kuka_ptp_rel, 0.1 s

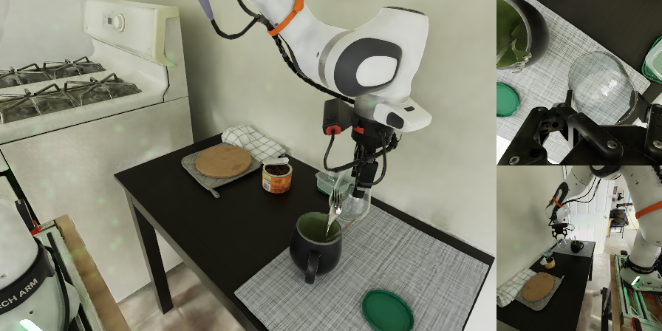R joints -12 30 -7 -102 3 131 34, 621 -211 134, -2 0 -100, 83 55 -2, 75. Camera 99 -438 520, 55 63 -54, 75 -66 1

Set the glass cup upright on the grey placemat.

PTP_REL {A1 -0.25, A2 0.79, A3 0.07, A4 0.06, A5 0.16, A6 0.74, A7 -0.28}
GRIP(35.5)
